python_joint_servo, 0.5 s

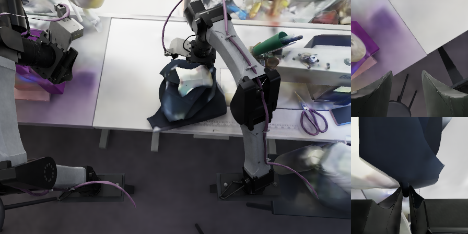R joints 23 131 126 -79 1 -64, 432 -136 118, 12 3 -99, 99 -5 12, 9. L joints 7 87 106 -84 15 45, 298 299 285, 43 -20 -88, -63 -77 -13, 41. Camera -26 -10 818, 33 -1 -94, -1 -100 0
right.servo_j([0.399, 2.280, 2.207, -1.377, 0.022, -1.123])
right.gripper.move(0.009)
left.servo_j([0.126, 1.524, 1.855, -1.474, 0.261, 0.788])
left.gripper.move(0.041)

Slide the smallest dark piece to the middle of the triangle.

right.servo_j([0.405, 2.298, 2.281, -1.434, 0.011, -1.117])
right.gripper.move(0.000)
left.gripper.move(0.042)
